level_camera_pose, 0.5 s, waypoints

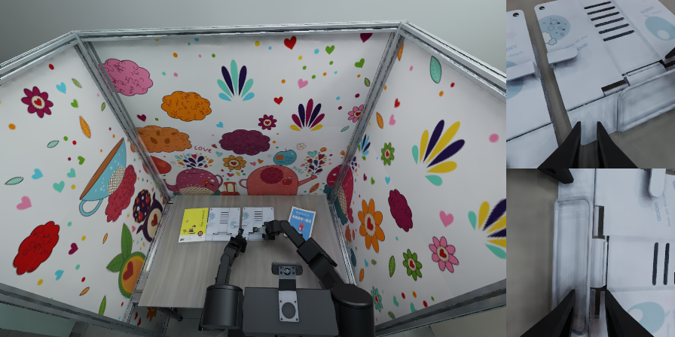R 23 1229 599, -38 90 23, -1 -25 97, 29. L -103 1238 576, 30 62 72, 92 2 -40, 15. Camera 1254, -2 73 68, 100 3 0
R506807400462590523499475597029 L474809394530562572592502460015

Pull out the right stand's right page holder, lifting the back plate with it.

R504805385462592511499487599030 L474811393530564571592501460016
